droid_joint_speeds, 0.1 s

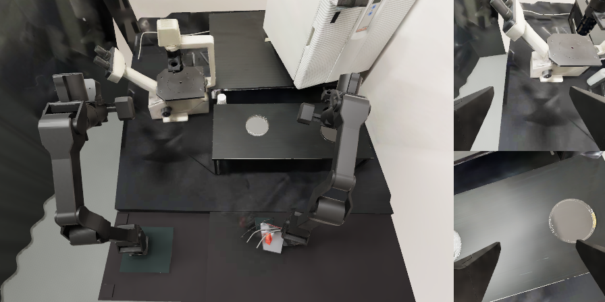R joints -19 88 97 -73 -3 0, 332 -388 259, 43 -10 -90, -31 -95 -4, 86. L joints 1 85 115 -72 -1 -1, 355 288 368, 74 3 -67, 4 -100 0, 86. Camera -113 -40 954, 45 -2 -89, -5 -100 0

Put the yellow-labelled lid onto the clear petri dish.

[-0.09, 0.11, -0.01, -0.01, 0.06, 0.00, 0.00, 0.00, 0.00, 0.00, 0.00, 0.00, 0.00, 0.00]
